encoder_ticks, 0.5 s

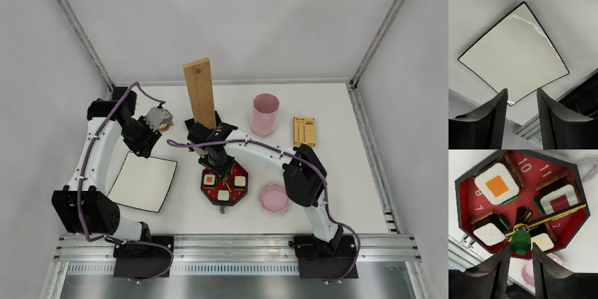R joints 55 120 104 -66 0 0, 228 31 108, 9 13 -99, 82 -57 0, 22. L joints -2 85 85 -79 13 47, 271 287 213, 18 -23 -96, -76 -65 1, 34. Camera -160 2 970, 49 3 -87, 0 -100 -3
2678,3412,3233,1299,2047,2049,22,2029,3010,3018,1154,2192,2585,34

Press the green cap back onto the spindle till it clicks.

2680,3414,3218,1318,2045,2049,0,2029,3010,3018,1154,2192,2585,34
